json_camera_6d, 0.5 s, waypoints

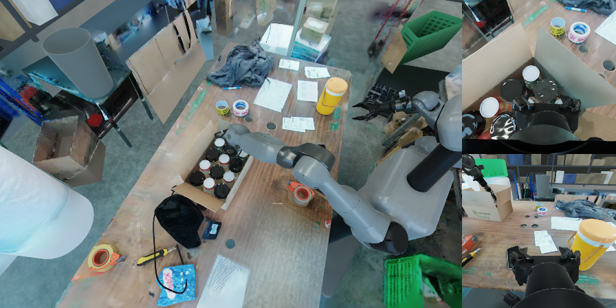R 693 -235 1248, -79 7 62, 29 -84 46, 89. L 3 -28 1198, -12 15 98, 94 -30 16, 89. Camera 1186, 0 -51 -86
{"right": {"position": [0.693, -0.235, 1.248], "rotation": [-0.549, -0.537, -0.640, 0.287, -0.841, 0.459], "gripper": 0.089}, "left": {"position": [0.003, -0.028, 1.198], "rotation": [-0.317, -0.942, 0.108, 0.941, -0.297, 0.164], "gripper": 0.089}}

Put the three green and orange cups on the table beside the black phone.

{"right": {"position": [0.693, -0.235, 1.248], "rotation": [-0.549, -0.537, -0.640, 0.287, -0.841, 0.459], "gripper": 0.089}, "left": {"position": [-0.001, -0.024, 1.255], "rotation": [-0.303, -0.946, 0.119, 0.945, -0.282, 0.167], "gripper": 0.089}}
